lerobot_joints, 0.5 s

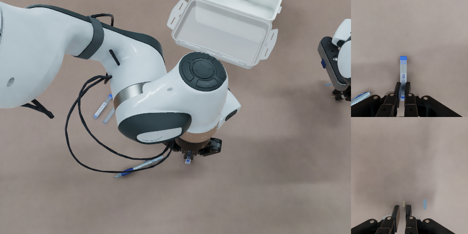R joints 35 16 -19 -145 16 158 -99, 443 -429 17, 0 -1 -100, 98 18 0, 14. L joints -46 38 -20 -106 19 140 -67, 277 -44 22, -1 0 -100, -17 -98 0, 10. Camera 0 -3 799, 43 -1 -90, 0 -100 1
{"right_j1.pos": 35.0, "right_j2.pos": 16.0, "right_j3.pos": -18.8, "right_j4.pos": -144.8, "right_j5.pos": 16.3, "right_j6.pos": 158.3, "right_j7.pos": -99.1, "right_grip.pos": 16, "left_j1.pos": -45.5, "left_j2.pos": 38.2, "left_j3.pos": -20.3, "left_j4.pos": -106.2, "left_j5.pos": 19.3, "left_j6.pos": 140.3, "left_j7.pos": -67.0, "left_grip.pos": 11}

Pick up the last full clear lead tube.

{"right_j1.pos": 35.0, "right_j2.pos": 16.0, "right_j3.pos": -18.8, "right_j4.pos": -144.8, "right_j5.pos": 16.3, "right_j6.pos": 158.3, "right_j7.pos": -99.1, "right_grip.pos": 15, "left_j1.pos": -36.5, "left_j2.pos": 29.3, "left_j3.pos": -27.8, "left_j4.pos": -111.9, "left_j5.pos": 10.6, "left_j6.pos": 139.1, "left_j7.pos": -51.5, "left_grip.pos": 10}
